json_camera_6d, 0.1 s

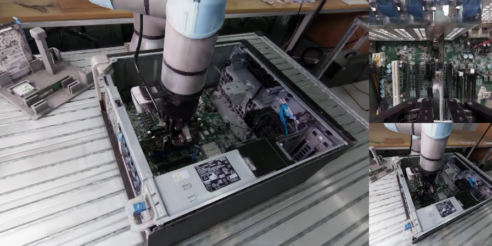R -28 39 518, -15 64 75, -42 -73 54, 16. Camera 494, 15 -65 -75
{"arm": {"position": [-0.028, 0.039, 0.518], "rotation": [-0.896, 0.231, -0.379, -0.417, -0.732, 0.539], "gripper": 0.016}}

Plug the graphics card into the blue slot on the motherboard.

{"arm": {"position": [-0.028, 0.039, 0.518], "rotation": [-0.896, 0.231, -0.379, -0.416, -0.733, 0.538], "gripper": 0.034}}
